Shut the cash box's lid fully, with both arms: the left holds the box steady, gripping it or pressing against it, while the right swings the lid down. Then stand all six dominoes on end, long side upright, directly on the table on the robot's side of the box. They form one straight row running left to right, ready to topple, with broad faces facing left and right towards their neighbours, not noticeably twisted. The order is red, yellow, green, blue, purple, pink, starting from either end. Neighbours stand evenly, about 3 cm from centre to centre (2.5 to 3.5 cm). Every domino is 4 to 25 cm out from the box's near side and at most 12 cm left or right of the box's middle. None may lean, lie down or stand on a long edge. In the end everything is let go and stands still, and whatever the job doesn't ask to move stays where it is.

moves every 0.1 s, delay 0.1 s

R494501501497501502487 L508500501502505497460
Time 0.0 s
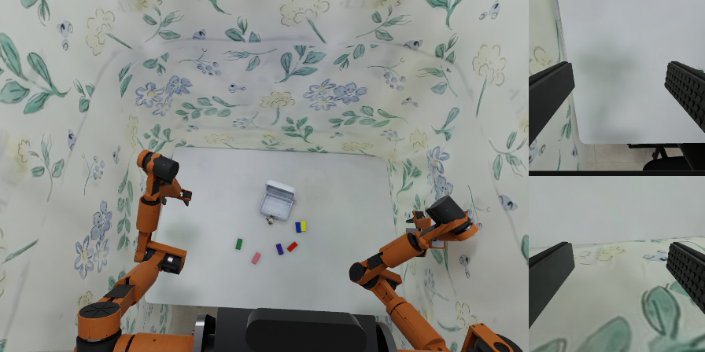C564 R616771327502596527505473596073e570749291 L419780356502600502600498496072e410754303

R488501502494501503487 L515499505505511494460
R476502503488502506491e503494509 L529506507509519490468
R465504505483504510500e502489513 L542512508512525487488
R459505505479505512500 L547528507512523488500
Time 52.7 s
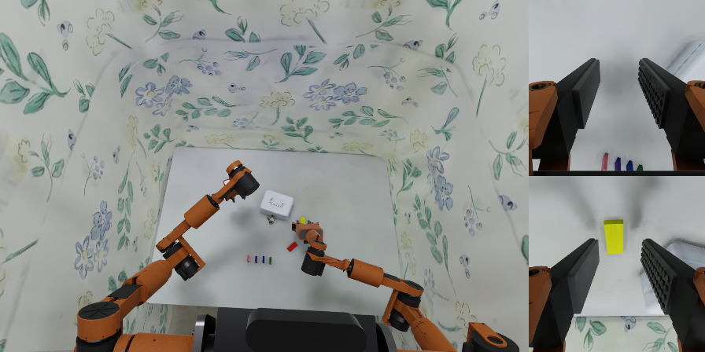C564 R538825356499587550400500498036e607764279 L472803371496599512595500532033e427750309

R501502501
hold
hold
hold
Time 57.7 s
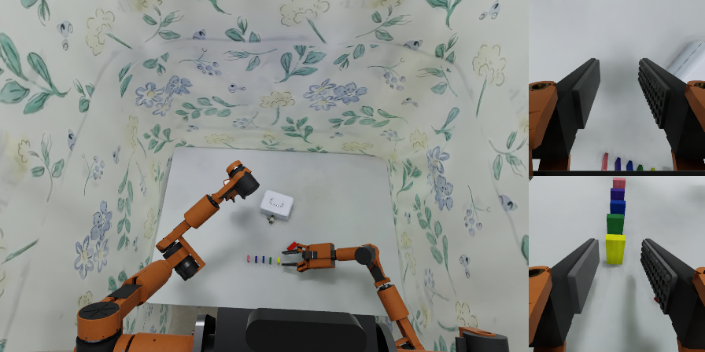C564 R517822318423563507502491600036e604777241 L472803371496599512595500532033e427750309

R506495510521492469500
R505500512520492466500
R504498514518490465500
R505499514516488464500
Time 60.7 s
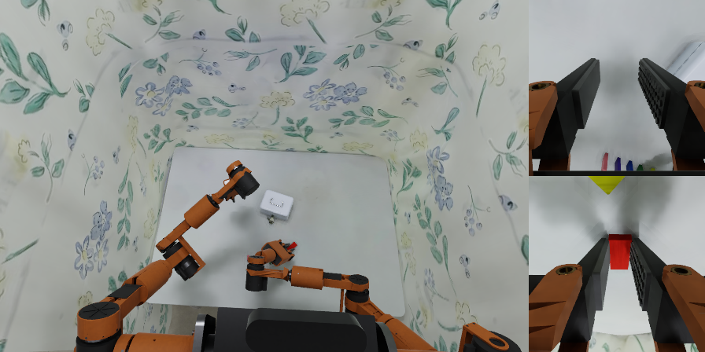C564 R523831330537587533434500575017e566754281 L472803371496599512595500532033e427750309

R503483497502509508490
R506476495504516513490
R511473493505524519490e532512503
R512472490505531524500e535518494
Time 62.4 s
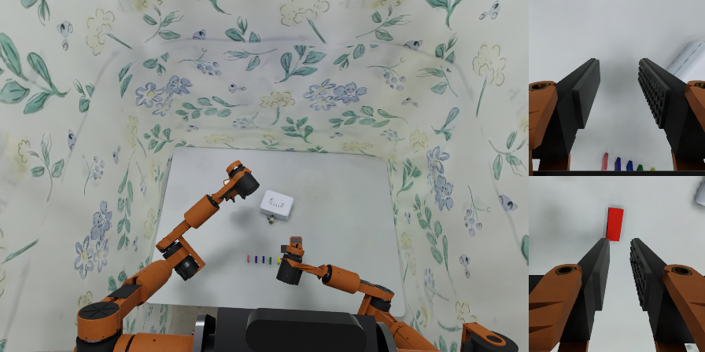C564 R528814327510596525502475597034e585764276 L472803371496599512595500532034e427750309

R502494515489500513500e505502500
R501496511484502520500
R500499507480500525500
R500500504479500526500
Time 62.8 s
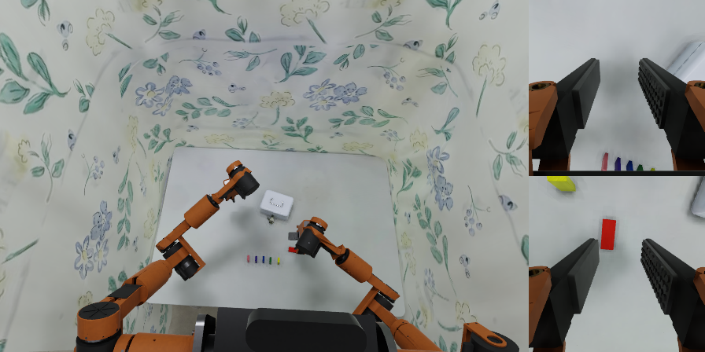C564 R528812331481598502505498600036e590764278 L472803371496599512595500532034e427750309

R500500502478502528500
R499500502479501528500
R500500503479501528500e524494514
R501500504484502528500e523497508
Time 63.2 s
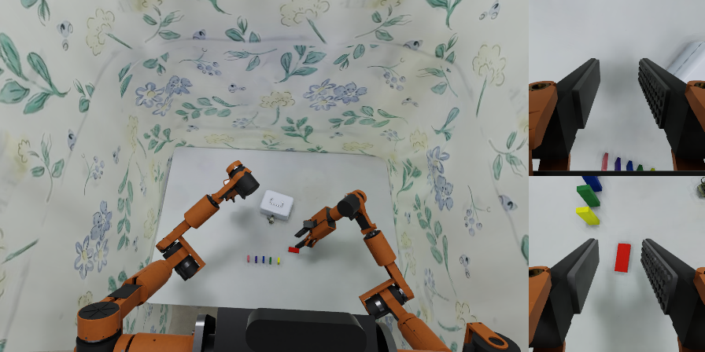C564 R527813331441577475498530595036e600765279 L472803371496599512595500532034e427750309

R501499505490503529500
R500501504500504530500
R500501504509507531500
R500501504516509532500
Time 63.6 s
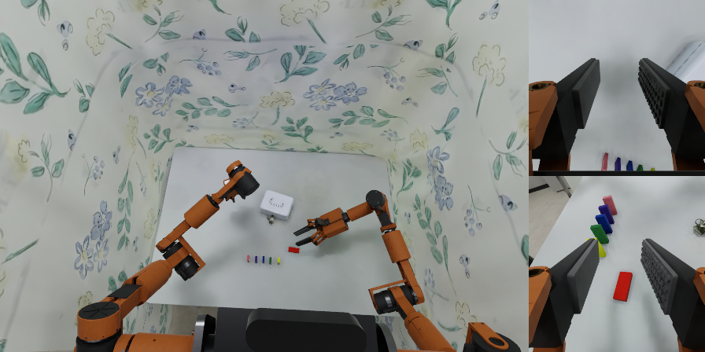C564 R527812334412543480489524596036e607767276 L472803371496599512595500532034e427750309

R501503503519510533500
R500502502523508528500
R500501502526506522500
R500502502532501513500
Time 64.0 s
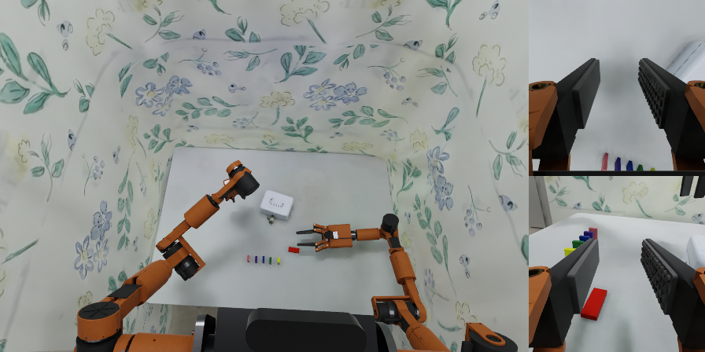C564 R528814335400507500499481598036e608771268 L472803371496599512595500532034e427750309

R500504500536499505500
R500503500541498502500
R500503500543498499500
R500503500542497498500
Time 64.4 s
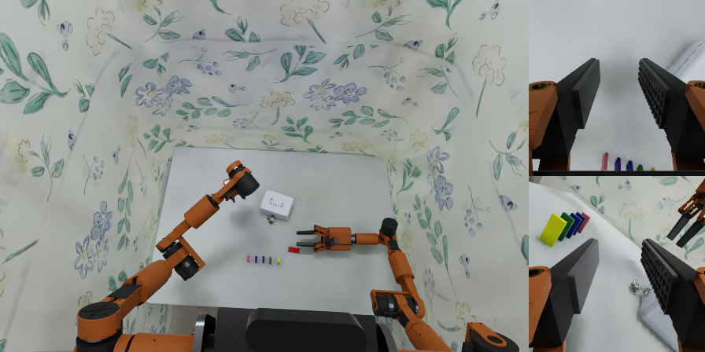C564 R528815335400505500497426567036e607770270 L472803371496599512595500532034e427750309

R500504499541496497500
R500504498538493495500
R500504498536489493500
R501504498535484488500
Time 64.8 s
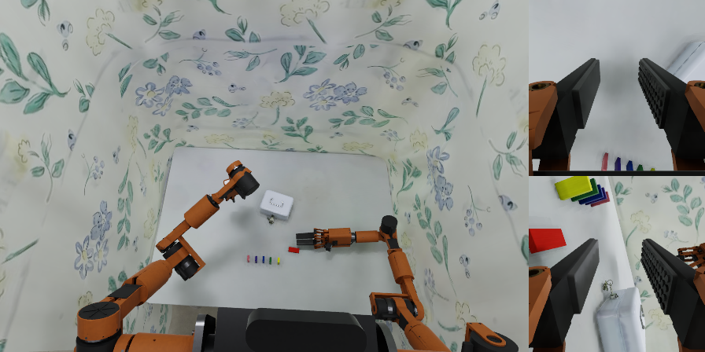C564 R528817335401516495484402513036e606771269 L472803371496599512595500532034e427750309

R501504498535481484500
R500504498536480484500
R500504498537479483500
R501505498537478481500
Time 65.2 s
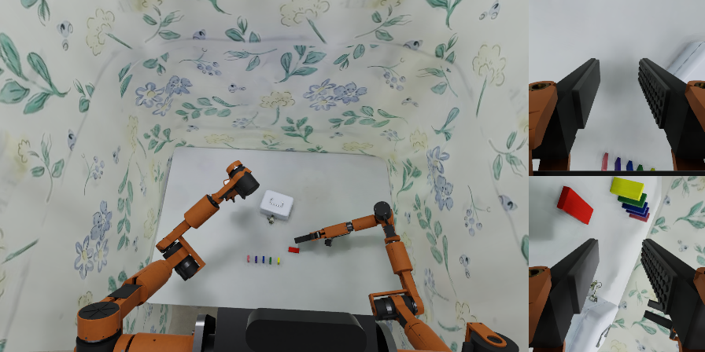C564 R528818334411544484465415460036e606769271 L472803371496599512595500532034e427750309

R501505498537478481500
R501504498537479482500
R501505497535479483500
R501508495529482485500
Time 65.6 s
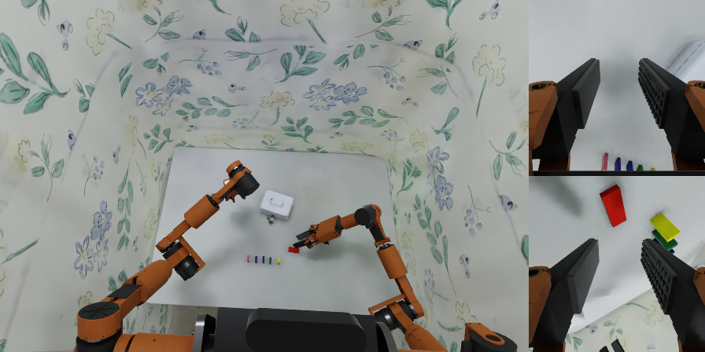C564 R528820333434575491468462413036e606770268 L472803371496599512595500532034e427750309

R499510491524485488500
R499511489517490492500
R499513488509494494500
R499510493504497497500
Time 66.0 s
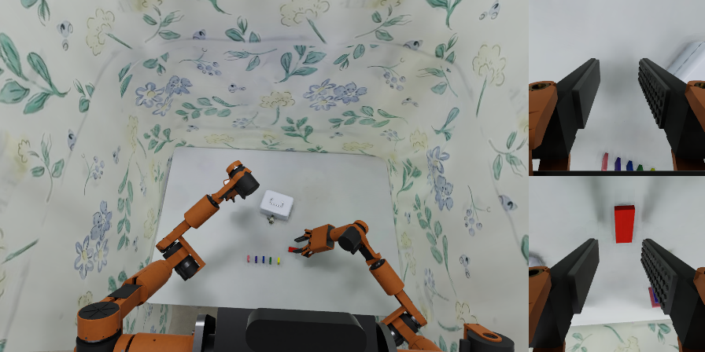C564 R528826329450586505484497401036e608773261 L472803371496599512595500532034e427750309

R500506497
R501503499
hold
hold
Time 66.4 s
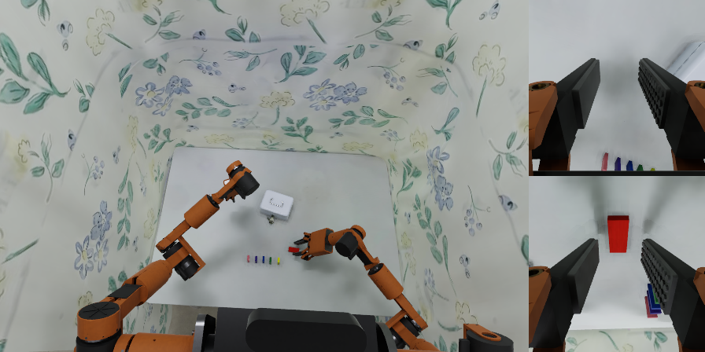C564 R528827328450586506485498401036e608773259 L472803371496599512595500532034e427750309

hold
R500503500
R499507500
R499510501
R500512501
R500509500
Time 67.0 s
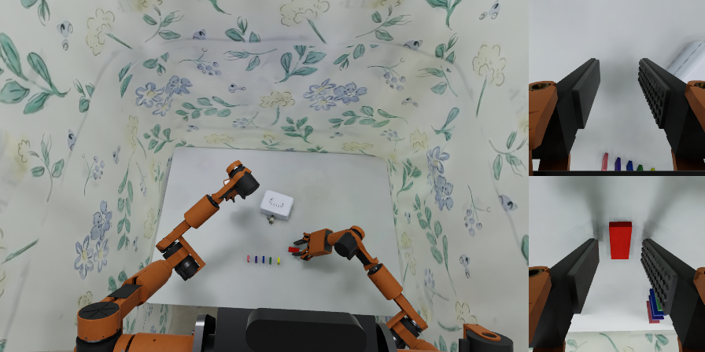C564 R527831329450586506485498401036e608773258 L472803371496599512595500532034e427750309

R500506499
R500503500500500499473
R500500500500500499473
R499499500500500500482
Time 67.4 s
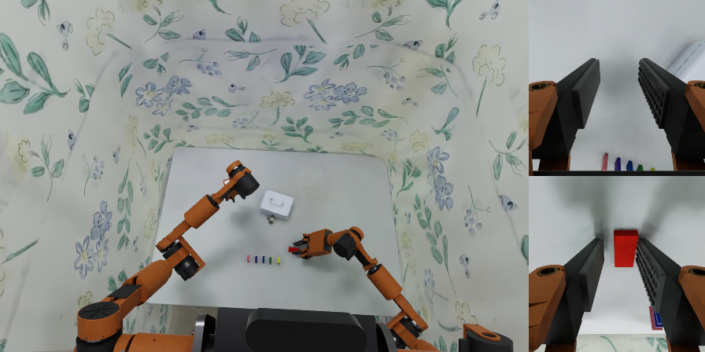C564 R528831329451587507485499401017e608773258 L472803371496599512595500532034e427750309

R500500499500500500493
R501498500500500500493
R500500500500500500493
hold
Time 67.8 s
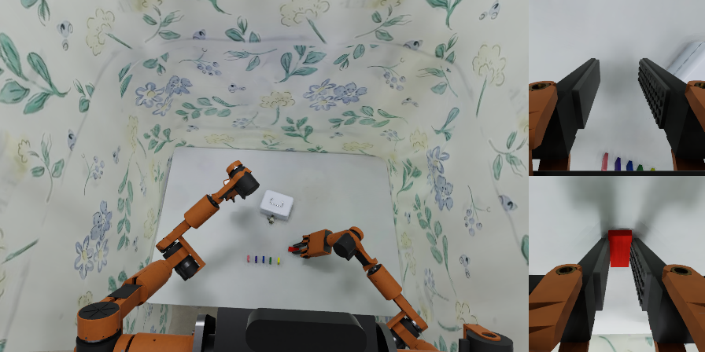C564 R528831329451587506485499401017e608773258 L472803371496599512595500532034e427750309

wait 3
R500496499499501500490
R500491498499502501490
R498484496494510503490
R496478494488517505490
R496481492482525507490
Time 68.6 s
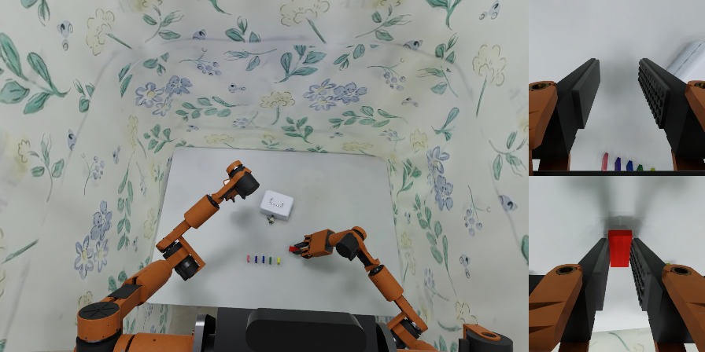C564 R527826327448585506471489405017e606774256 L472803371496599512595500532034e427750309

R496485491478532508490
R496493492476533508490
R497498493474533509490
R497499494473533509490
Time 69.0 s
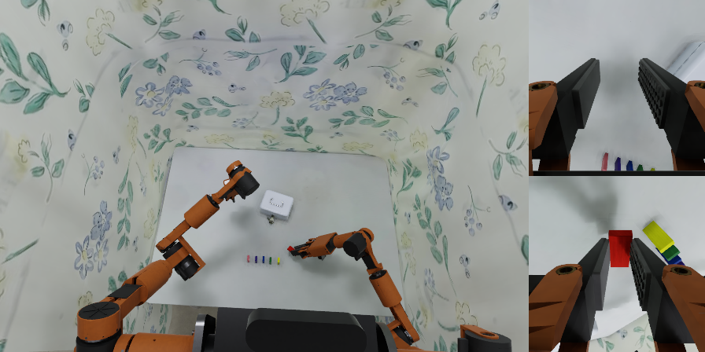C564 R526821324439579505434452442017e599776250 L472803371496599512595500532034e427750309

R496499494472532508490
R496499494471532508504e494502489
R496499496470531509500e499502490
R497500496470529508490
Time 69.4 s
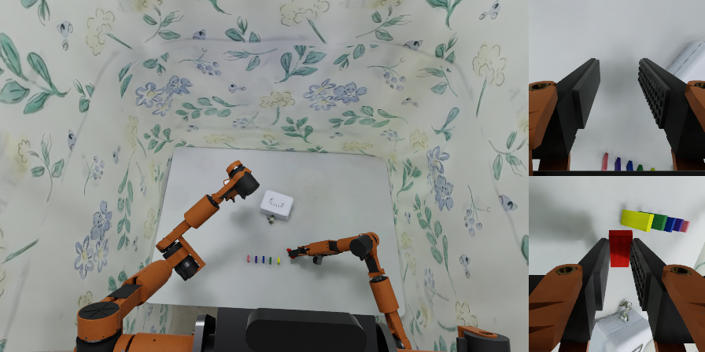C564 R525821322430571503429430506017e594776244 L472803371496599512595500532034e427750309

R498499496469529508490
R497499496468528508504e497501494
R497499497466527508500e503501496
R498500497466526508490
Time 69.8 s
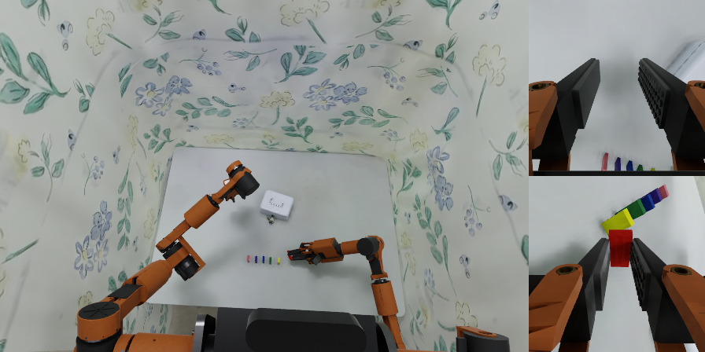C564 R523821320422563503455441567017e590777241 L472803371496599512595500532034e427750309

R498499497466525507490
R496500496466523507504e500501497
R496502495466522507500e506502495
R498508493474517505490
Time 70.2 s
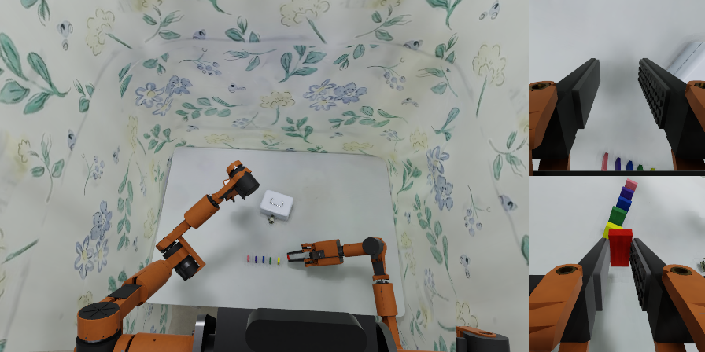C564 R521821318415553502492484598017e589777240 L472803371496599512595500532034e427750309

R497511494482512504490
R498513495489506503490e511502496
R499512498496502501490e518502499
R501509499
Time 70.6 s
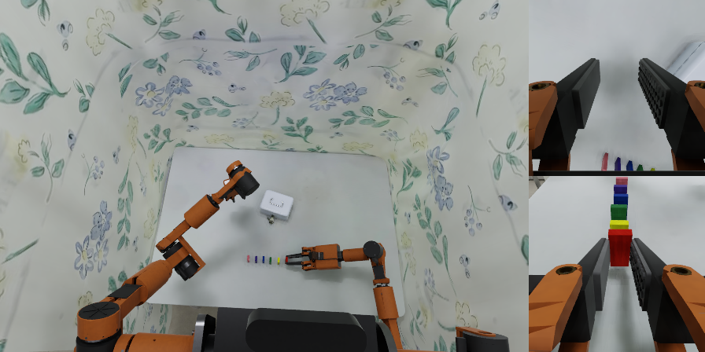C564 R521826317413550503504501600017e590777238 L472803371496599512595500532034e427750309

R500504499
hold
Re508501500
Re508501500
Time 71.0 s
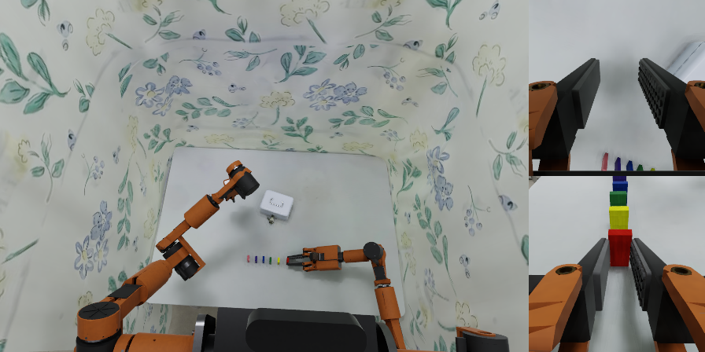C564 R520826316413549503504501600017e593777237 L472803371496599512595500532034e427750309

hold
hold
hold
hold
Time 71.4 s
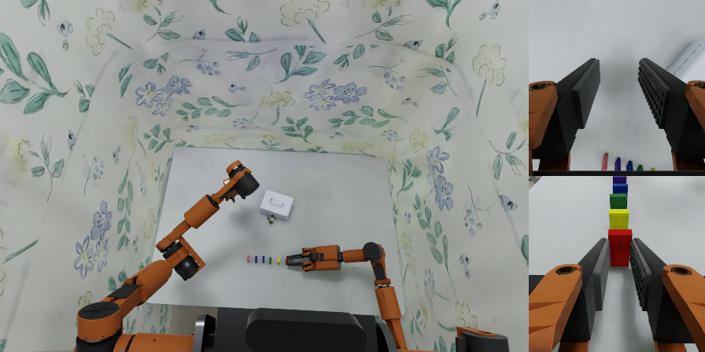C564 R520827316413550503504501600017e594777237 L472803371496599512595500532034e427750309

hold
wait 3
R499501500
R498502500
R499502500
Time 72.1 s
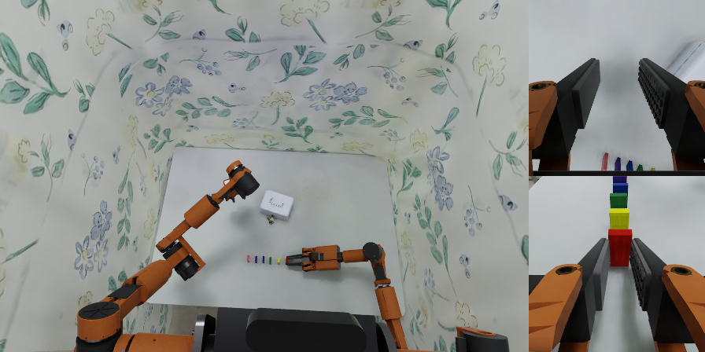C564 R520827316413550503504502600017e595777237 L472803371496599512595500532034e427750309

R500502500e513501501
Re513501501
hold
hold
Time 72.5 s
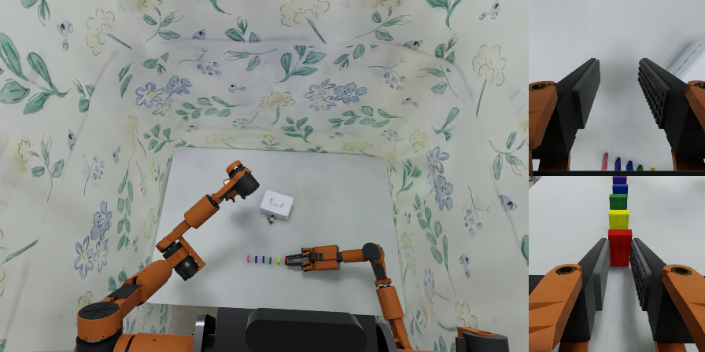C564 R520827316413549503504501600017e597778238 L472803371496599512595500532034e427750309

hold
hold
hold
R500500500500500500518
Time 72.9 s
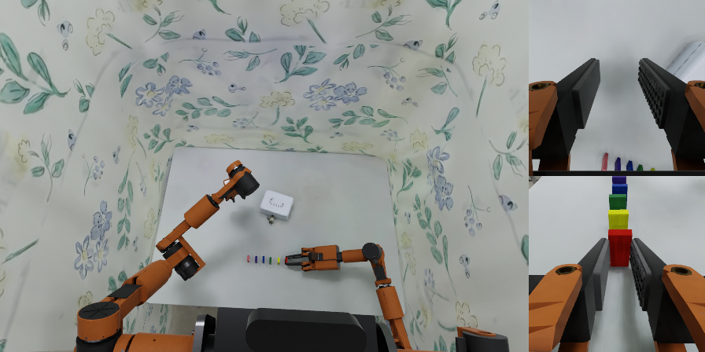C564 R520827317413549503504501600017e597778238 L472803371496599512595500532034e427750309

R500500500500500500518
R500500500500500500515
R499498500e510500501
R502496500e513500501
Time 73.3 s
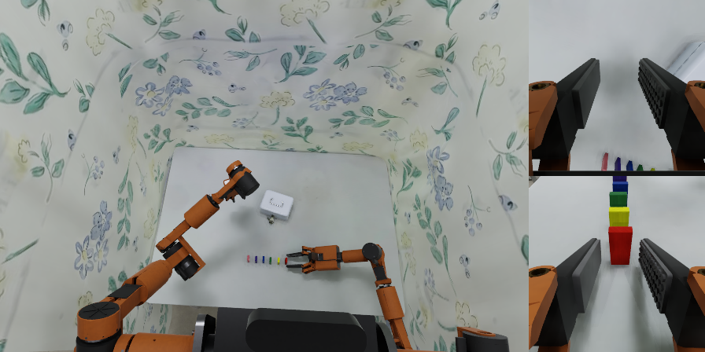C564 R520827316413550503504502600033e598778238 L472803371496599512595500532034e427750309

R505496500
R511486500
R518477500
R523472500
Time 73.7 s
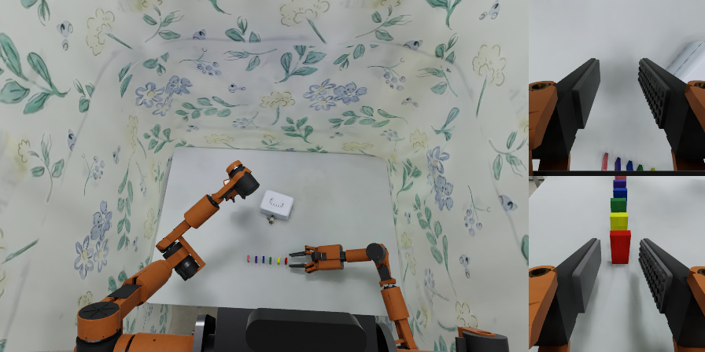C564 R525822316413550503504501600033e603778237 L472803371496599512595500532034e427750309

R524469500
R518477500
R511484500
R505492500
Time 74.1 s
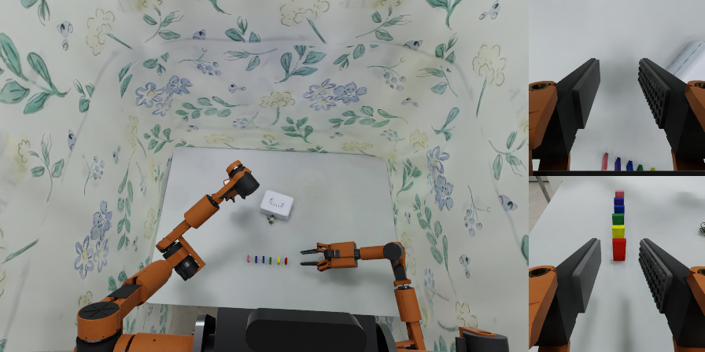C564 R533812316413550503504502600033e607778237 L472803371496599512595500532034e427750309

R500498500
hold
hold
hold
hold
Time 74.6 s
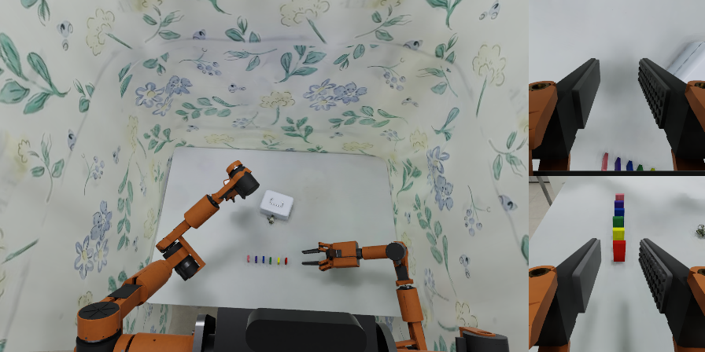C564 R533811316413550503504501600033e608778237 L472803371496599512595500532034e427750309

hold
hold
hold
hold
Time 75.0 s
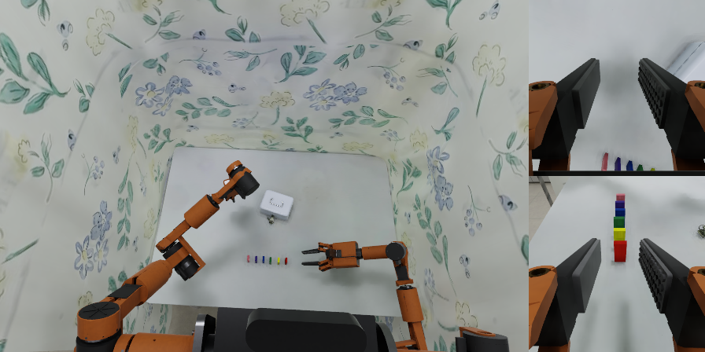C564 R533811316413550503504502600033e608778237 L472803371496599512595500532034e427750309

hold
hold
hold
hold
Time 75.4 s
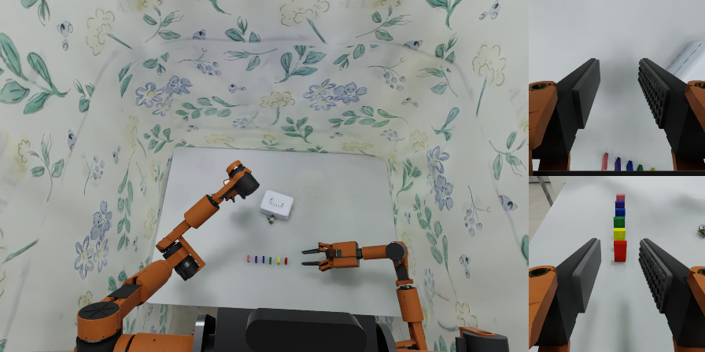C564 R533811316413550503504502600033e608778237 L472803371496599512595500532034e427750309

done
